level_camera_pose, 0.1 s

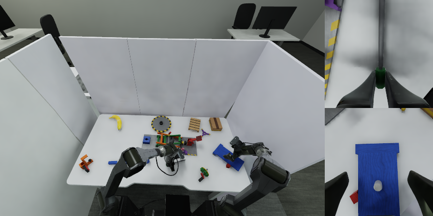R 457 863 394, -30 89 33, 74 0 67, 99. L 41 920 331, -6 100 -2, 29 0 -96, 15. Camera 944, 0 73 68, 100 0 0
R614716349470589533574500567099 L510730333494600498529500404015

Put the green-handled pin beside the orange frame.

L512729332498600499528500404000
